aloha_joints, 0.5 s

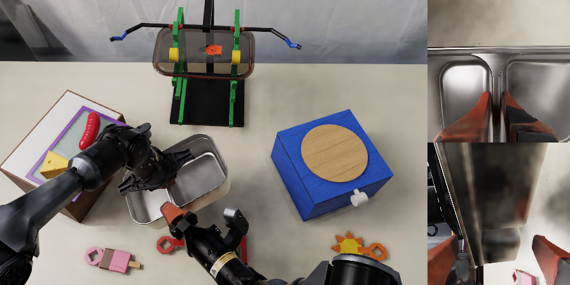R joints 72 107 -29 33 -61 72, 227 51 123, 72 65 -25, -6 -30 -95, 89. L joints -27 100 -70 -10 51 -49, 314 80 112, 15 -21 -97, 40 -88 25, 13. Camera -20 -20 849, 50 0 -86, 1 -100 0
[-0.474, 1.753, -1.223, -0.173, 0.890, -0.864, 0.12, 1.254, 1.864, -0.510, 0.574, -1.072, 1.255, 0.86]

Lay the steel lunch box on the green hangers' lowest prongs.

[-0.474, 1.753, -1.223, -0.173, 0.890, -0.864, 0.00, 1.210, 1.915, -0.576, 0.524, -1.037, 1.257, 0.87]
